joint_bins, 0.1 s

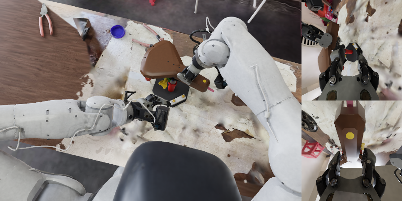R joints 48 -82 -40 -61 -135 31 -72, 508 -39 235, 8 21 -97, -93 36 0, 66. L joints 114 40 -127 -136 21 1 -5, 360 19 225, 43 -75 -50, -79 -5 -61, 31. Camera 159 27 868, 31 7 -95, 22 -98 0

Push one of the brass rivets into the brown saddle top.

130 128 130 132 131 129 122 143 128 128 128 128 128 128 128 64
